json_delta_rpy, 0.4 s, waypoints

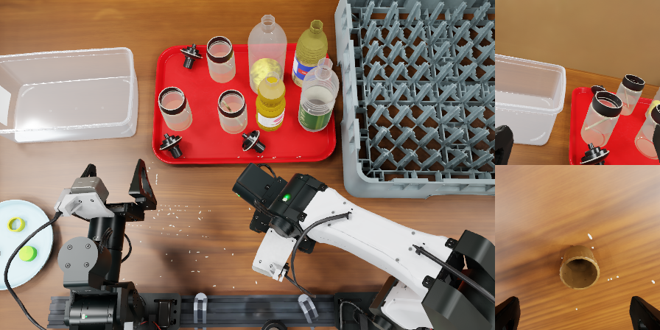R 152 -52 68, 1 2 -100, 38 92 2, 73. L 241 249 187, 100 -1 -6, 0 -97 23, 94. Camera 18 5 889, 31 1 -95, -1 -100 -2

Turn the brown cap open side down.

{"right": {"position": {"x": -6.8, "y": -3.3, "z": -32.7}, "rotation": {"roll": -0.1, "pitch": -0.4, "yaw": 0.0}}, "left": {"position": {"x": 0.0, "y": 0.0, "z": 0.1}}}
